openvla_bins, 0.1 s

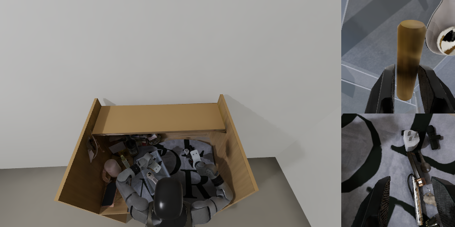R 148 313 1026, -20 -4 98, 94 -29 18, 40. L -148 387 1081, -4 60 80, -55 66 -52, 22. Camera 1129, 0 -64 -77

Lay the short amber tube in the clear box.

128 128 128 128 128 128 123 127 131 132 128 128 128 0
